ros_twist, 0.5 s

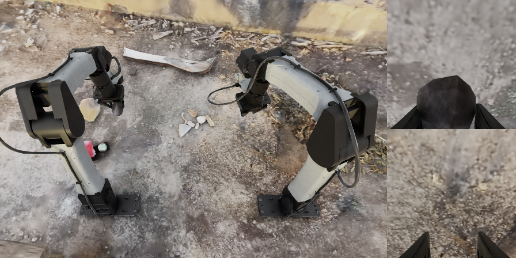R 312 -184 123, 0 -1 -100, 27 -96 1, 40. L 377 333 78, -4 1 -100, 1 -100 -1, 44. Camera -70 0 733, 46 2 -89, 1 -100 -2

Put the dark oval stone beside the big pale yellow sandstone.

right_twist: {linear: {x: 0.019, y: 0.139, z: -0.013}, angular: {x: 0.00, y: 0.00, z: 0.12}}
right_gripper: {position: 0.040}
left_twist: {linear: {x: 0.027, y: 0.090, z: -0.068}, angular: {x: 0.00, y: 0.01, z: 0.05}}
left_gripper: {position: 0.037}
